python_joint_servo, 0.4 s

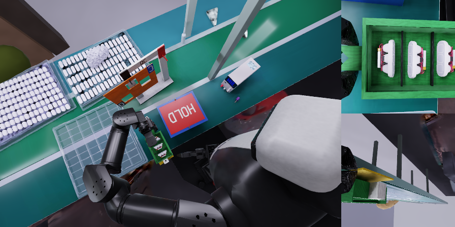R joints 24 -14 51 -92 108 -6 -8, 116 202 15, 41 86 -29, 12 26 96, 0. L joints -64 53 -88 -82 -36 -58 -62, 335 272 36, -20 2 -98, 8 100 0, 38. Camera 227 192 927, 16 -10 -98, -53 -85 0
right.servo_j([0.410, -0.251, 0.896, -1.611, 1.891, -0.107, -0.146])
right.gripper.move(0.000)
left.servo_j([-1.122, 0.924, -1.542, -1.438, -0.629, -1.014, -1.075])
left.gripper.move(0.038)

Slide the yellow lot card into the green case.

left.servo_j([-1.141, 0.944, -1.539, -1.467, -0.592, -1.016, -1.108])
left.gripper.move(0.000)
